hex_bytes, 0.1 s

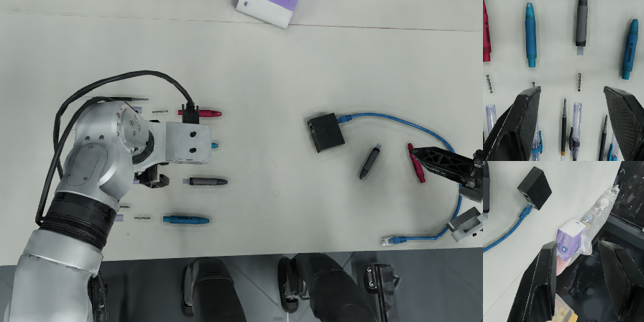R 327 557 133, -73 51 45, -58 -81 -2, 31. L -24 623 126, 30 95 -1, 2 -2 -100, 49. Camera 701, 14 97 21, 99 -14 0

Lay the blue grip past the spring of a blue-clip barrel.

done
